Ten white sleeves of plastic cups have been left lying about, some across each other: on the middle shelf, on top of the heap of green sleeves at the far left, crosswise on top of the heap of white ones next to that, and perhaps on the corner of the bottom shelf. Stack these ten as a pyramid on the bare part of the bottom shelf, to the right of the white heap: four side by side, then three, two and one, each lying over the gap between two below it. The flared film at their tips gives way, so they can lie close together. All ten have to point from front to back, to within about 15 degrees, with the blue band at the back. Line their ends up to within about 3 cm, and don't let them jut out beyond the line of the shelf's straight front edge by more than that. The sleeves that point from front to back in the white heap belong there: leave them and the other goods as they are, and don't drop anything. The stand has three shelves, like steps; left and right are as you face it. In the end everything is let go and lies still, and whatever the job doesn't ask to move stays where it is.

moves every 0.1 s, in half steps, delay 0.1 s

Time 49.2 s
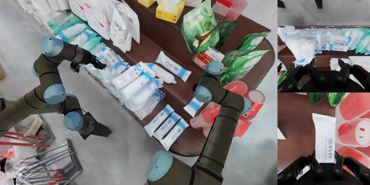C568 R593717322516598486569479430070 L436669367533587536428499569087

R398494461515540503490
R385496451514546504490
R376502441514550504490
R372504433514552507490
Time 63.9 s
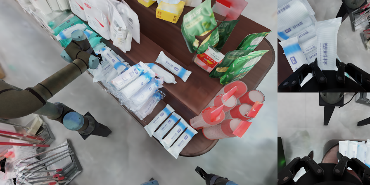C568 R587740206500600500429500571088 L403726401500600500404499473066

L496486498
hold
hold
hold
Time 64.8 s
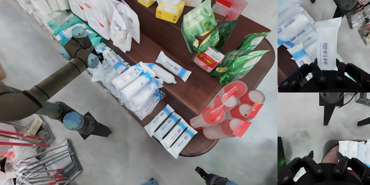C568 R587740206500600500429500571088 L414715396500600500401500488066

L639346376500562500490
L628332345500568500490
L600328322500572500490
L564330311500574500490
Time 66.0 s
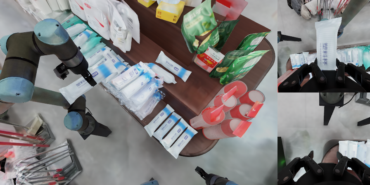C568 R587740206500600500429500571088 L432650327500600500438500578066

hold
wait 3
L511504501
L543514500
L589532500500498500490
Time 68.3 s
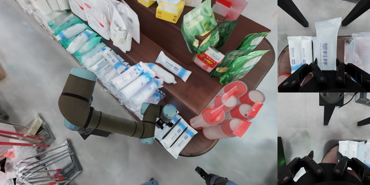C568 R587740206500600500429500571088 L534762291500600500430500571066

L501532489
L500510497
hold
hold
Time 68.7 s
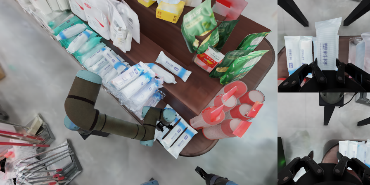C568 R587740206500600500429500571088 L535765290500600500430500571066

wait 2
L505510506
L512518511
L516524515
L517524517
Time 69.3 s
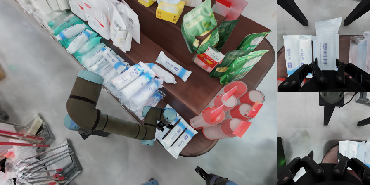C568 R587740206500600500429500571088 L536768291500600500430500571066

L516524518
L516524518
L514524517
L510518512
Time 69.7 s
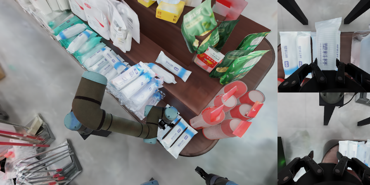C568 R587740206500600500429500571088 L539772294500600500430500571066

L505512506
L501508502
L500506500500498500514
L500506500500498500505
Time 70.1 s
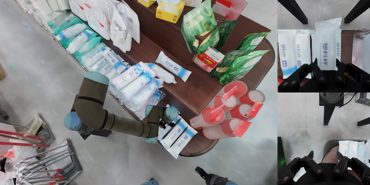C568 R587740206500600500429500571088 L540774295500600500430500571066

L498502501500500500505
hold
L497488500
L498476501
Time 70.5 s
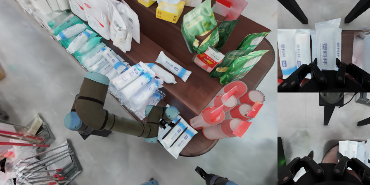C568 R587740206500600500429500571088 L540774295500600500430500571071

L498464501
L501462502
L500462500
L502474499
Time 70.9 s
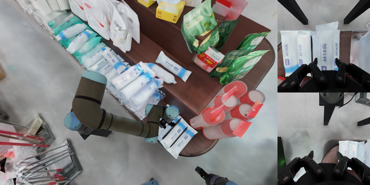C568 R587740206500600500429500571088 L540768295500600500430500571071

L502474499500500500517
L502472499500500500517
L500470500500500500516
L500482500
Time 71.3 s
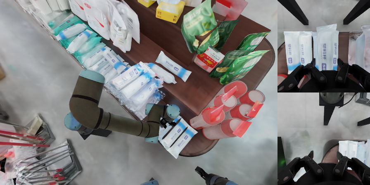C568 R587740206500600500429500571088 L540764295500600500430500571086

L500492500
L502496499
L502496499
hold
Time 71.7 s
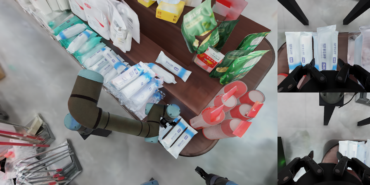C568 R587740206500600500429500571088 L540763295500600500430500571088

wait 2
L502494506
L514476522500508500500
L525448547500516500500
L534422571500526500500
L536400591500532500500
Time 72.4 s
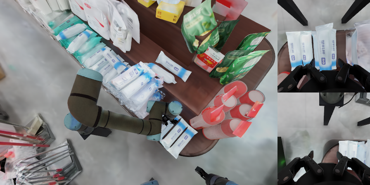C568 R587740206500600500429500571088 L543755302500600500436500577088

L533382606500538500500
L525370618500540500500
L513364623500540500500
L501366621500538500500
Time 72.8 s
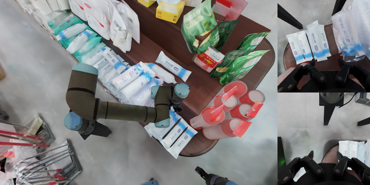C568 R587740206500600500429500571088 L548736319500600500453499588088

L490374611500536500500
L484392595500530500500
L482416574500524500500
L487446546500516500500
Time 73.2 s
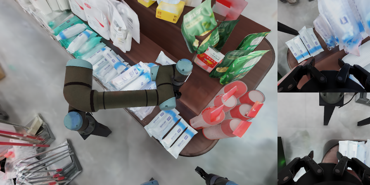C568 R587740206500600500429500571088 L546712339500600501475499597088

L493476522500508500500
L498494507
hold
hold
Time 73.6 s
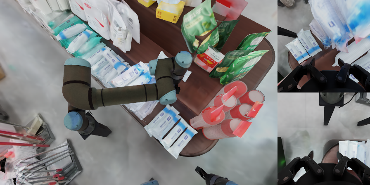C568 R587740206500600500429500571088 L545709342500600501478499598088

hold
L501502504
L506500513499506498500
L512500526499516498500
L518500540502526499500
L520502551503532500500
L522502563504538499500
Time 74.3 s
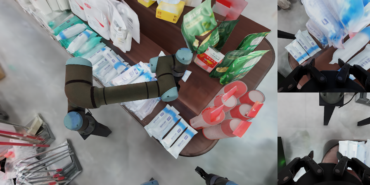C568 R587740206500600500429500571088 L548709348501600501491499600088

L523504573503542497500
L524504580503546497500
L523504585504548499500
L522504587506550500500
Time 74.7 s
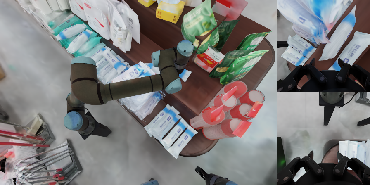C568 R587740206500600500429500571088 L551709359503600502515497599088

L517506588506550500500
L513506586504550499500
L511508583506546500500
L508508577506542500500
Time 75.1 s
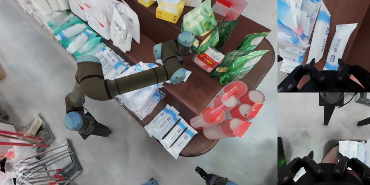C568 R587740206500600500429500571088 L555709377505600504548494587088

L506510569506536500500
L501508557503532500500
L502508543503524500500
L502506527501514502500
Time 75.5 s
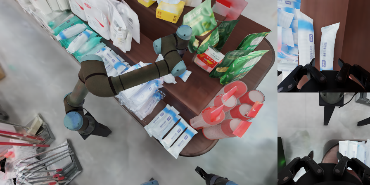C568 R587740206500600500429500571088 L555709387506600506565491575088

L500506513
L498504504
L498504501
L500504500
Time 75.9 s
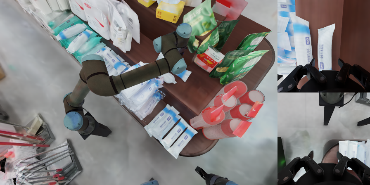C568 R587740206500600500429500571088 L555710389506600506567491574088

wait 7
L499512496503500497500
L498522491506498495500
L498528486509498492500
L499512490506498495500
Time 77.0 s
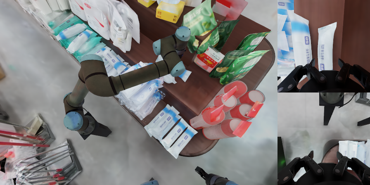C568 R587740206500600500429500571088 L555714388508599509566488574088

L500516497
L501520502
L503532503
L503534503
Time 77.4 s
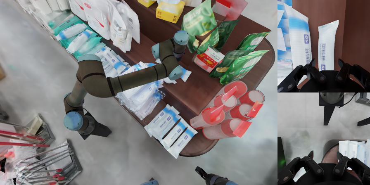C568 R587740206500600500429500571088 L555717387509599511566486574088

L504532505
L501530504
L501528504
L500518503
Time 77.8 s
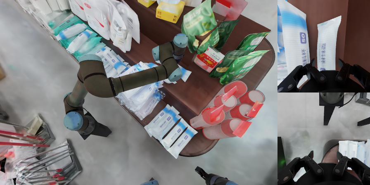C568 R587740206500600500429500571088 L556722388509599511566486574088

L500510500500500500460
L500506500500500500460
L500504500500500500460
L500500500500500500460
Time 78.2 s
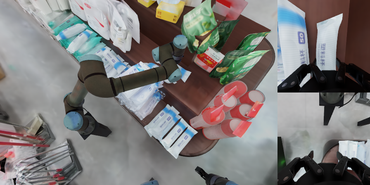C568 R587740206500600500429500571088 L556724388509599511566486574070

L500500500500500500460
L499500498500500500460
L499488498500500500460
L499476496
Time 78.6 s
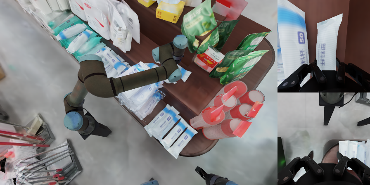C568 R587740206500600500429500571088 L556724388509599511566486574069

L500466494
L503460495
L502458496
L502460496
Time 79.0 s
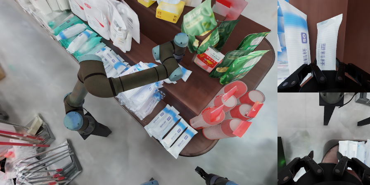C568 R587740206500600500429500571088 L556719387508599510566487574068

L500474497
L500486497
L499494498
L502494499
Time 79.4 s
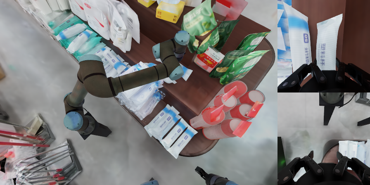C568 R587740206500600500429500571088 L556716387509599510566487574068

L502494499
L502494499
hold
hold
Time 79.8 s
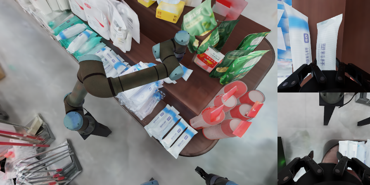C568 R587740206500600500429500571088 L556715387509599511566486574068

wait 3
L503484476
L511444409496498501490
L510390315491496502490
L498342233490494503490
L491384308493496501490
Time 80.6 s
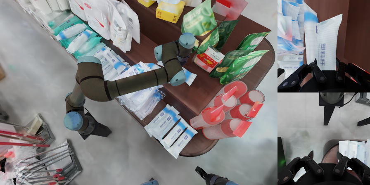C568 R587740206500600500429500571088 L557699360507599507564490576068

L467372289493496504490
L433360265491494508490
L438374290492496507490
L418384315494494505490
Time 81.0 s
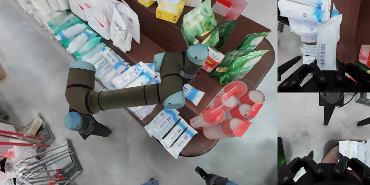C568 R587740206500600500429500571088 L548674319504600502562496578068

L401394332495496507490
L373374303497494508490
L411420384498496504490
L459466449
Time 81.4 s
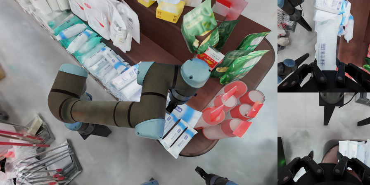C568 R587740206500600500429500571088 L531657292500600501560499580068

L490492488
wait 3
L503506500
L510516497500494503490
L525536492500486503490
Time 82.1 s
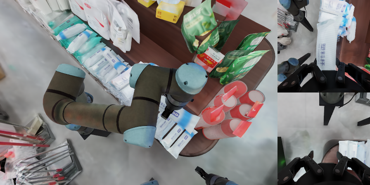C568 R587740206500600500429500571088 L529656290500600500559500580068

L538556486501478502490
L548574482501472502490
L553592479503466503490
L557608477503460503490
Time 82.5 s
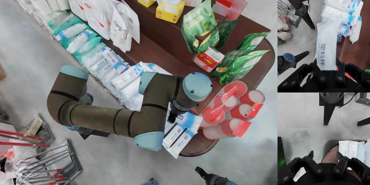C568 R587740206500600500429500571088 L537668287499600501545500589068

L559622473504456502490
L559634473505452503490
L556644470505448503490
L551652470505446503490
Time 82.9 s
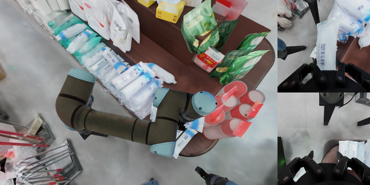C568 R587740206500600500429500571088 L548691282496600503517498598068

L543658471507444502490
L536662474507444502490
L527662477507444502490
L520660477506446500490
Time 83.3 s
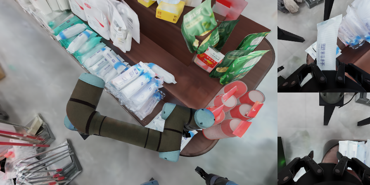C568 R587740206500600500429500571088 L554719277494600505482494598068

L510654478507446499490
L503648482507450499490
L497638484508452501490
L492626488506456500490
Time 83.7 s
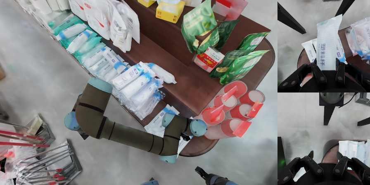C568 R587740206500600500429500571088 L556746274493599507452490587068

L489612491506460500490
L489594493504468499490
L489578493506474500490
L489558496504480499490
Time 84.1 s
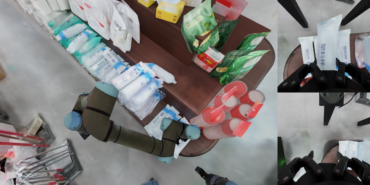C568 R587740206500600500429500571088 L554763272491599508434488574068

L493536498503488500490
L497516500
L500506500
hold
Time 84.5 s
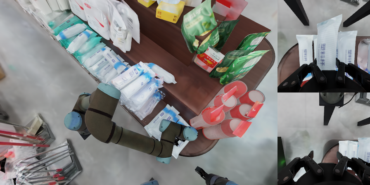C568 R587740206500600500429500571088 L553768272491599509430487570068

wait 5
L502508509
L503516519
L505522527
L502522530
L502522530
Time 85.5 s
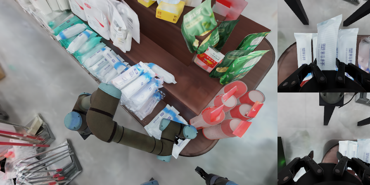C568 R587740206500600500429500571088 L554771275491599509430487570068

L501522528
L501518523
L499512514
L497510508
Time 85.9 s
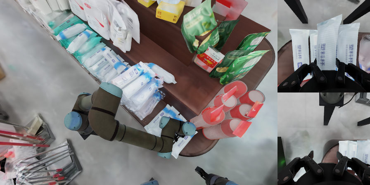C568 R587740206500600500429500571088 L554774279491599509430487570068

L495508504500500500514
L497506503
hold
L500500500
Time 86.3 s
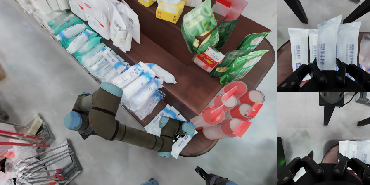C568 R587740206500600500429500571088 L554775280491599509430487570082

L500488500500500500490
L500476500500500500491
L500464500500500500491
L503460500
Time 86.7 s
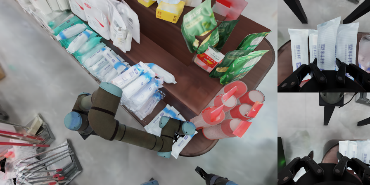C568 R587740206500600500429500571088 L553773280491599509430487570073

L503460500
L503472500
L499472498500500500515
L496470495500500500515
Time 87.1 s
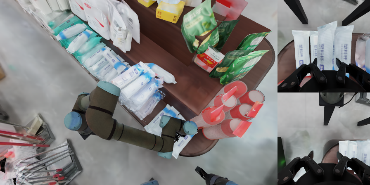C568 R587740206500600500429500571088 L554767280490599509430487570073

L495466494500500500514
L498478494
L500490497
L502496499
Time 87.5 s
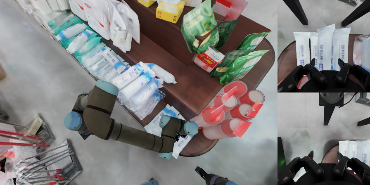C568 R587740206500600500429500571088 L553764279490599509430486570088

L502496499
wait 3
L506482516499492498500
L518440558499472496500
L532378623498444491500
L530320682498420489500
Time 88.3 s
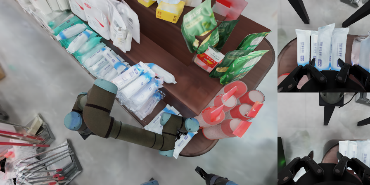C568 R587740206500600500429500571088 L556754288491599508420488559088

L511280728497402487500
L498348657499434493500
L476342663498430491500
L451330671498426491500
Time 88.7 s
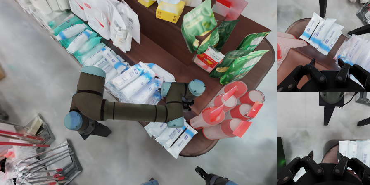C568 R587740206500600500429500571088 L557724318494600503402494518088

L455348654498434491500
L443368628498444494500
L441390606497452497500
L438386609498450494500
